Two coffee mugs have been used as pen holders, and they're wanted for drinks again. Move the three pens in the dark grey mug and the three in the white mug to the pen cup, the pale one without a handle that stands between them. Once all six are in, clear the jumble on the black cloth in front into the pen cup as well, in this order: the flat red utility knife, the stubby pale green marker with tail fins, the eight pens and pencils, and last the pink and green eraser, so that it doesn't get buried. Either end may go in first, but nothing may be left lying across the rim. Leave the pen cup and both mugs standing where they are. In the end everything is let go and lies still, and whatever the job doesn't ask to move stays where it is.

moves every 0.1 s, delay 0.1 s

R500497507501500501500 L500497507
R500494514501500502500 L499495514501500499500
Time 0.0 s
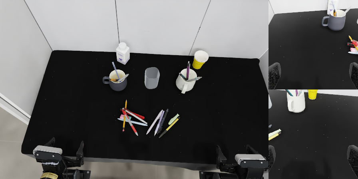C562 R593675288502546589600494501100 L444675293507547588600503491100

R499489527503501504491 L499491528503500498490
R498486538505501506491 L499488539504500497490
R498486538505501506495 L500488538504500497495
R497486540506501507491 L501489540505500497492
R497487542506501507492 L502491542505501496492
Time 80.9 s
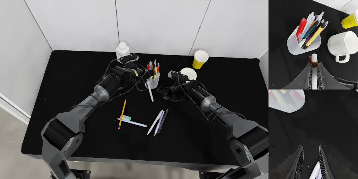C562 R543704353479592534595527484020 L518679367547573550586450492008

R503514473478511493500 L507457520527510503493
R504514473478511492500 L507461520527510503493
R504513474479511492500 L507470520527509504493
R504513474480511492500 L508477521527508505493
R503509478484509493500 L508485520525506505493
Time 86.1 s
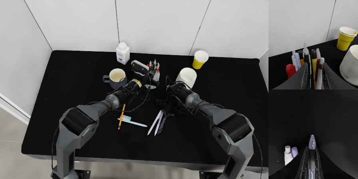C562 R545724338498600497590501457009 L527691383557527577582488443020

R500501501500500500492
R500501501500500500492
L497497497
L495495493
L490491486499500501500
L485483480498500501500
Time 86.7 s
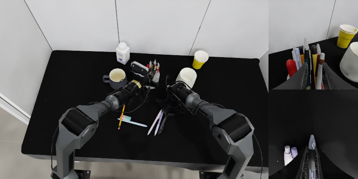C562 R545724338498600497590501457008 L526692382557529577582488444020

R500495500 L482487477493500503500
R500490500 L480496476488499505500
R500479501502499501492 L479507476483498507500
R499468502503498501492 L478514477479497508500
R497459508508496504492 L477516477477497509500
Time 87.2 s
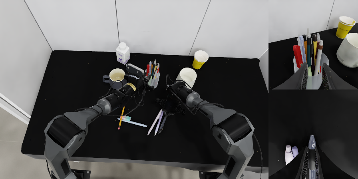C562 R545722339498600497590501457008 L519690373554542573583485447020

R495454514512493507492 L476517477477496510500
R493454519517490508492 L476515477478495510500
R492454523520489509492 L475512479479494510500
R491454525522488509492 L475511479480494511500
R490453529524488509492 L475511479480494512500
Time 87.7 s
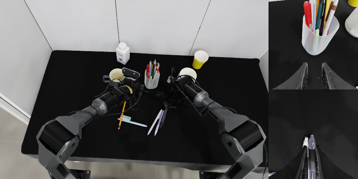C562 R543707344489599512594514468008 L511699363543570557588481457020

R489452530525488509492 L475511479479493512500
R489452529526488508492 L474511478479493512500
R490451529527489507492 L474512478480493512505
R490450528527489507492 L474515478479492512505
R490450528527490506492 L474517478479492513500
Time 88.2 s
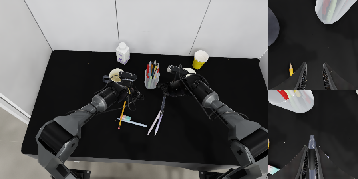C562 R540693355476590537595530491008 L502704353526589537594485470023

R490449528528490505492 L473517477478492513500
R490448528528491505492 L474516478479492513500
R491447528529491504492 L475515478480492513500
R491446527529492503492 L480511482484493510500
R491446526529492503492 L483507487488495508500
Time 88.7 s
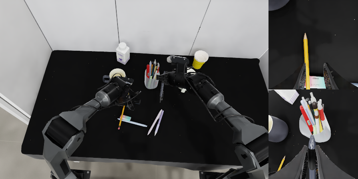C562 R536679367465572560593533514008 L493711344507599513598495482024

R491452526530493502492 L489503493493497505500
R492458526530494501492 L493500497496498503500
R494468517522496502492 L495499498498498502500
R494480515520497501492 L495498499
R494490515519497500492 L495498499
